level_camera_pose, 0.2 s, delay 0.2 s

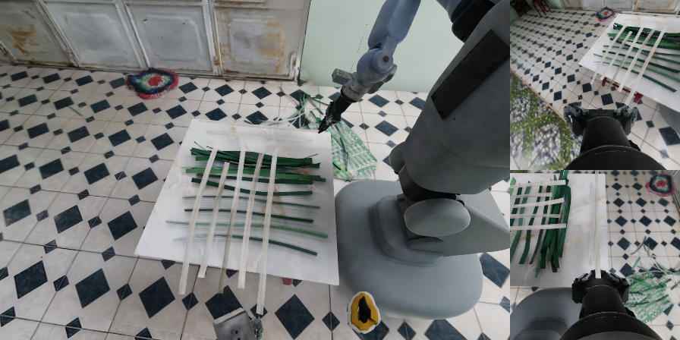R 255 677 699, -34 94 5, 14 0 99, 16. L -80 571 33, -36 87 33, 88 20 43, 103. Camera 722, 0 80 60, 100 0 0
R564669425466594505514500599016 L480643258464587533588520543103

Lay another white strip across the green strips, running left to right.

R558662425466594504511500599000 L480643258465587533588520542103
